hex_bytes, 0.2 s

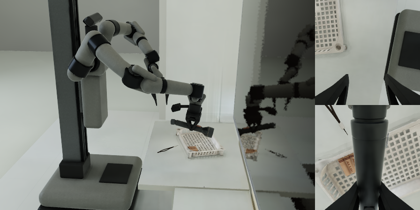R 165 716 1647, -9 99 13, 23 -11 97, 22. L 21 663 1841, 9 91 -40, -99 6 -9, 50. Camera 828, 0 34 94, 100 0 0

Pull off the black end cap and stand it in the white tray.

8077BD7E77B38378A4C8D8977EB80B82B8987C1731
